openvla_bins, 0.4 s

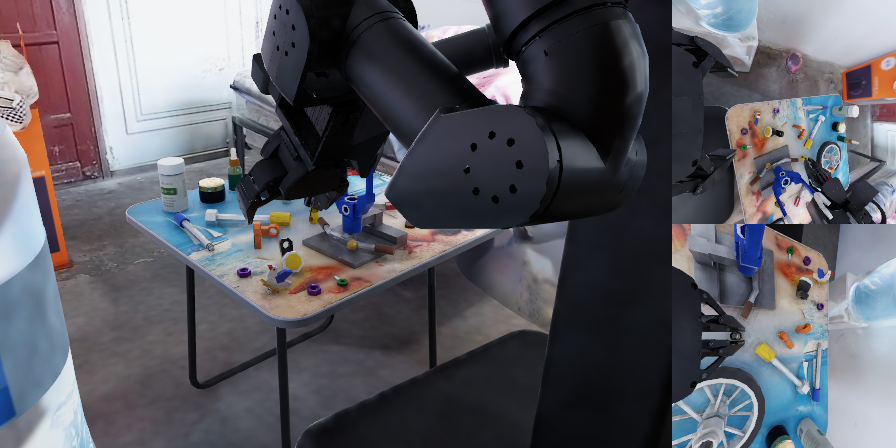R -40 -42 1135, -37 93 5, -66 -30 68, 12. L -71 -12 796, -29 58 76, 85 -21 49, 105. Camera 461, 0 -92 -40

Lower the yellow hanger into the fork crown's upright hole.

128 128 128 128 128 128 62 128 128 128 128 128 128 255
